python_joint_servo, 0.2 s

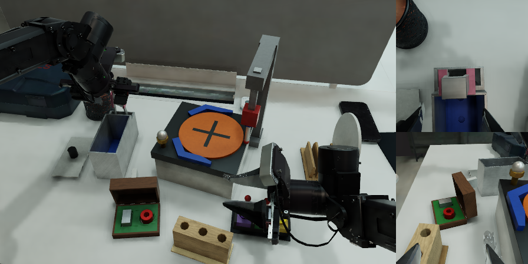R joints 14 95 46 13 -71 -36, 306 -67 136, 3 98 -20, 100 -3 1, 49. L joints -8 114 106 -54 -6 -10, 495 249 147, 45 4 -89, 7 -100 -1, 49. Camera -26 -71 606, 70 15 -70, 20 -98 0
right.servo_j([0.239, 1.652, 0.801, 0.229, -1.241, -0.632])
right.gripper.move(0.049)
left.servo_j([-0.147, 1.982, 1.856, -0.937, -0.105, -0.174])
left.gripper.move(0.049)

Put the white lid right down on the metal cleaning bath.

right.gripper.move(0.050)
left.servo_j([-0.122, 1.845, 1.684, -0.885, -0.039, -0.066])
left.gripper.move(0.050)
